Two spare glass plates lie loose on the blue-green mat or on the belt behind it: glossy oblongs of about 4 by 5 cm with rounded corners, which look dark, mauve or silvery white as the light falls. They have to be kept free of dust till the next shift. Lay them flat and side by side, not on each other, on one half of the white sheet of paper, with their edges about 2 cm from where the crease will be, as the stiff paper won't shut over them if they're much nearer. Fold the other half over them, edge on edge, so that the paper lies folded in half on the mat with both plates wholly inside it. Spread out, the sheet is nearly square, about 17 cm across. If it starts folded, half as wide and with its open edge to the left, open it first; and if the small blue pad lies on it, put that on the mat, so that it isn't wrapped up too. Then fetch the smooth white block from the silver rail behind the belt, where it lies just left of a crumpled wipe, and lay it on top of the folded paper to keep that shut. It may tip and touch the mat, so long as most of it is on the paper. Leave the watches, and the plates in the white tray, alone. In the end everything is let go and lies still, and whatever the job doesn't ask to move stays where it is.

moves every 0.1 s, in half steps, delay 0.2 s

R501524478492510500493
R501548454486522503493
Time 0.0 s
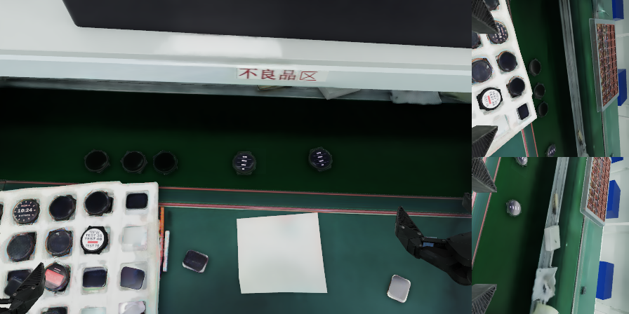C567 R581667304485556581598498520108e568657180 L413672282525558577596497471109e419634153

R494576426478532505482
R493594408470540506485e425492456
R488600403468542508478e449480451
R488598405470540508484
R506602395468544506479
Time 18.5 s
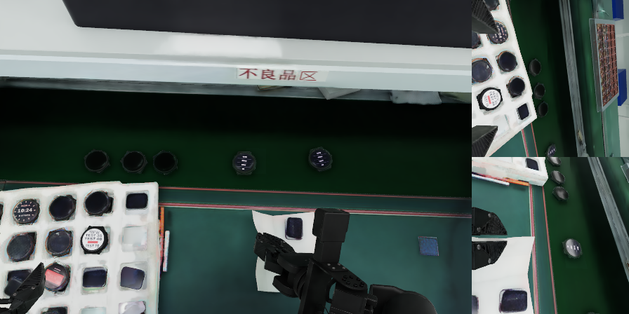C567 R515696291457572554588547508009e592649192 L413672282525558577596497471109e419634153

R609528508494504534492
R600550504494504530492
R591560507496504528492
R568566504497504514492
R552564505
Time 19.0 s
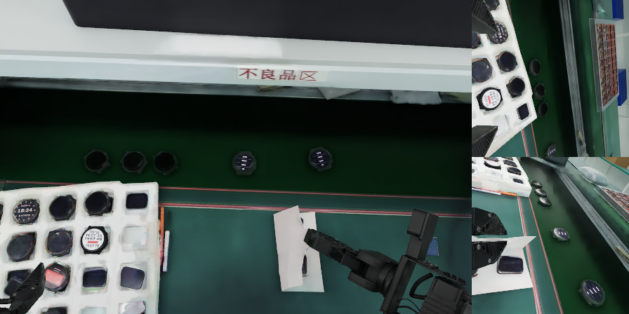C567 R538700293435554553567574506009e603636184 L413672282525558577596497471109e419634153

R522532503500500500514
R508510504500500500512e492510500
R502498504500500500510e492508498
R502498504
R502498506
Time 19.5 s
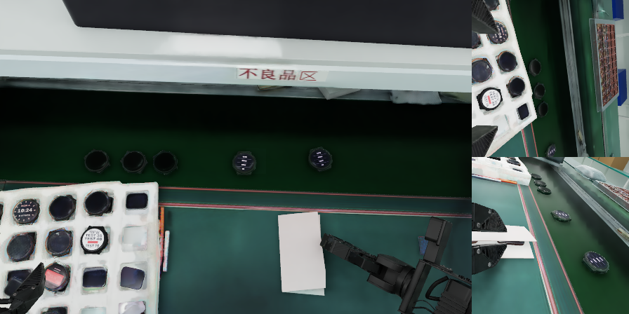C567 R546710293433553552564577505018e603637186 L413672282525558577596497471109e419634153

R502500504
hold
hold
hold
hold
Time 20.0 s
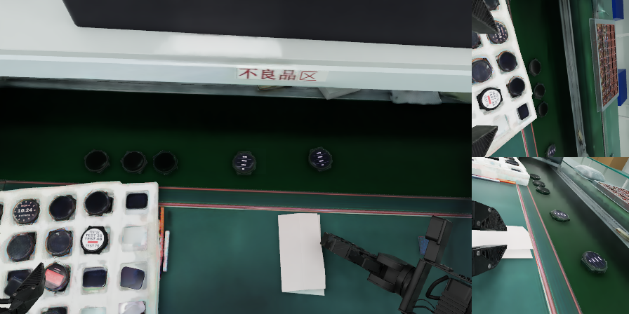C567 R546709293433553553564577504020e602638186 L413672282525558577596497471109e419634153

hold
hold
hold
hold
hold
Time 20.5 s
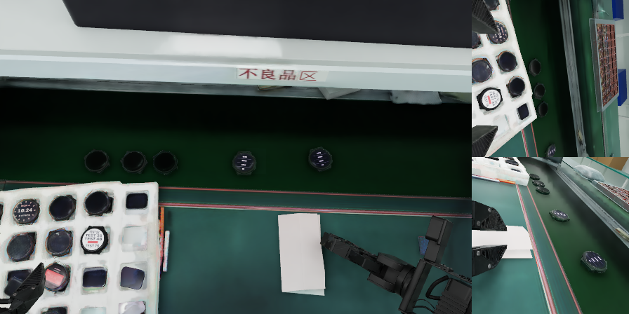C567 R547709293433552553564577504020e602638186 L413672282525558577596497471109e419634153

hold
hold
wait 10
R515476489
R533452478
R540464534509500483514
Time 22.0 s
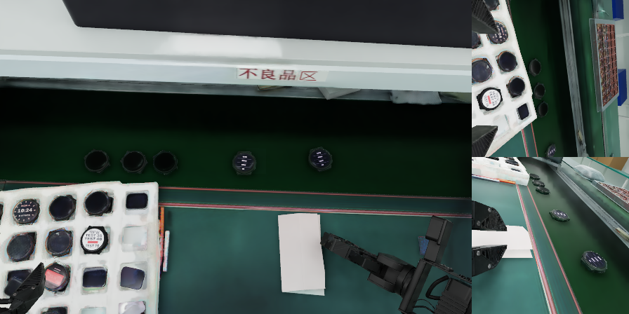C567 R547709293433552553564577504020e603638186 L413672282525558577596497471109e419634153

R536488594516498471514
R524494631520496469524
R522500639520496467518
R518500641520496467525e480540603
R516500643520496469518e472538604
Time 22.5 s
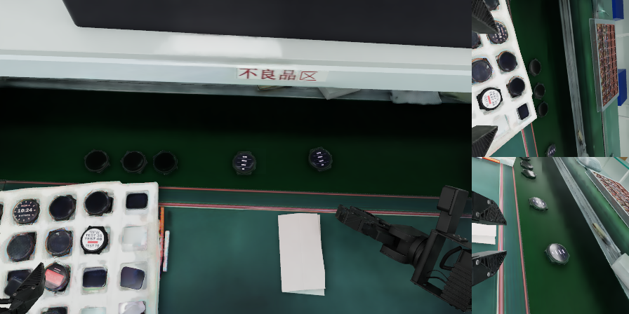C567 R556705310444559558578561512039e605638196 L413672282525558577596497471109e419634153

R513498646520496469525
R514498641520496469518
R514498641520496469525
R512502640520496469518
R512502638518496469525
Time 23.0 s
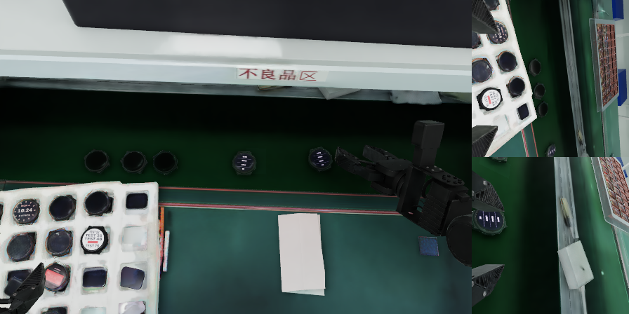C567 R564708345463563568592531522073e599644221 L413672282525558577596497471109e419634153

R512502634518496471518
R508498608515496477518e441496584
R505500580509498483511e448494565
R498500542506500494506
R497498512
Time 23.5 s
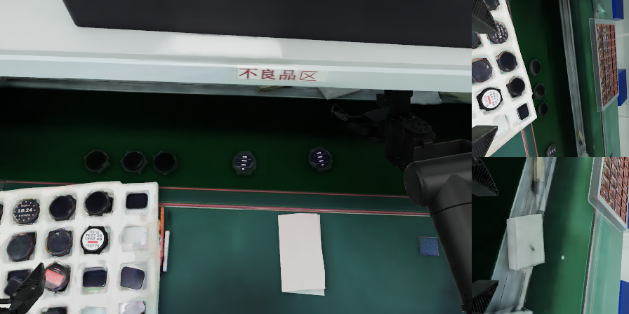C567 R569709376477561576596502527104e587645244 L413672282525558577596497471109e419634153

hold
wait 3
R489512517500506500500
R482524537500514500500
R475528544500514500500
R480524541500512500500
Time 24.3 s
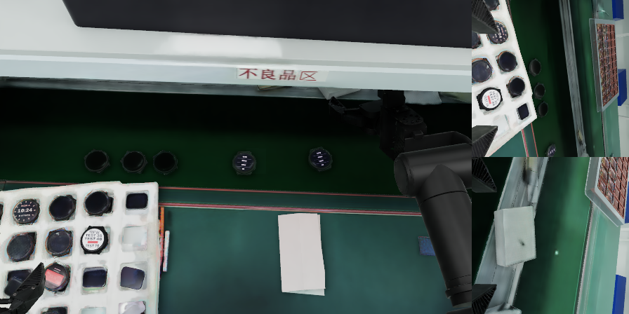C567 R568711382481560578597499524108e581644250 L413672282525558577596497471109e419634153

R488522533500508500500
R490518527
R495516520
R495514520
R497508512500500500468
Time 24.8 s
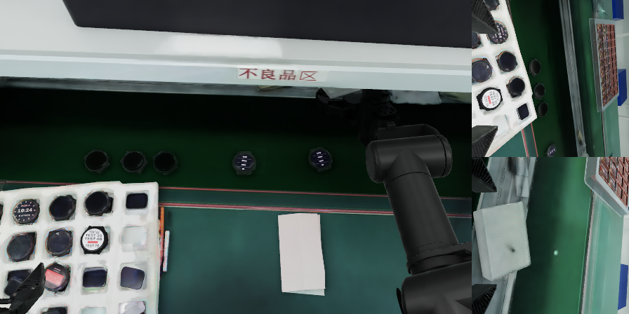C567 R565717390487560579599499517108e569641261 L413672282525558577596497471109e419634153

R496500504498500500468
R500498502500500500472
R500500500500500500483
R500500500500500500483
R498500500500500500483
